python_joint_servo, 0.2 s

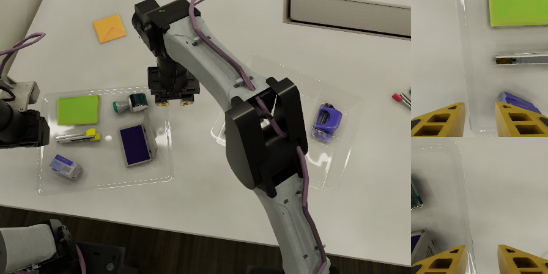R joints 41 138 126 -78 0 28, 355 76 70, 0 1 -100, 22 -98 -1, 25. L joints 31 79 51 -54 4 18, 214 344 81, 13 1 -99, 22 -98 2, 25. Camera -10 -9 707, 41 1 -91, 13 -99 5
right.servo_j([0.713, 2.409, 2.202, -1.357, -0.004, 0.492])
right.gripper.move(0.025)
left.servo_j([0.535, 1.387, 0.884, -0.950, 0.065, 0.306])
left.gripper.move(0.025)

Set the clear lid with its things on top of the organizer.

right.servo_j([0.727, 2.460, 2.229, -1.339, 0.002, 0.480])
right.gripper.move(0.024)
left.servo_j([0.566, 1.436, 0.845, -0.889, 0.042, 0.324])
left.gripper.move(0.024)
